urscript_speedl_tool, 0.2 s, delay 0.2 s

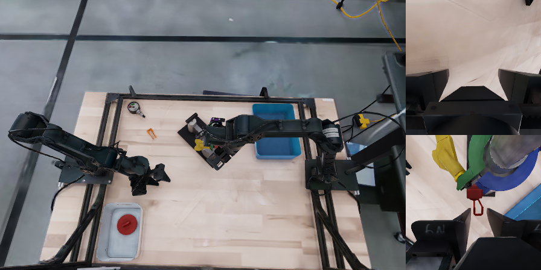R 91 865 330, -12 98 13, 70 -1 71, 29. L -157 981 249, 68 72 -15, 73 -68 2, 68. Camera 1031, 1 91 42, 100 -1 0

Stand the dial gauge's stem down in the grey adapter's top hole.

speedl(in_tool([-0.016, 0.002, -0.052, 0.00, 0.00, 0.00]), a=5) # right
rq_move(165) # right
speedl(in_tool([-0.002, 0.029, -0.030, 0.00, 0.00, 0.00]), a=5) # left
rq_move(36) # left
